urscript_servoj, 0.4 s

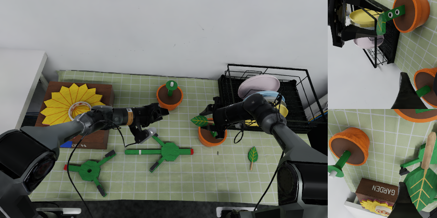R joints -2 94 -57 38 51 60, 330 -207 205, 22 47 -85, -97 0 -25, 41. L joints -31 110 -59 72 -37 47, 343 -53 221, 31 -83 -47, -4 48 -88, 32. Camera 5 -2 893, 47 -7 -88, -1 -100 8
servoj([-0.0272, 1.6435, -0.9865, 0.6636, 0.8889, 1.0467]) # right
rq_move(150) # right
servoj([-0.5358, 1.9142, -1.0223, 1.2497, -0.6457, 0.8218]) # left
rq_move(174) # left

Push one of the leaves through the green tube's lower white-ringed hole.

servoj([0.0389, 1.7277, -1.1052, 0.9102, 0.8401, 1.1152]) # right
rq_move(183) # right
servoj([-0.5499, 1.9242, -1.1623, 1.2675, -0.6387, 1.0948]) # left
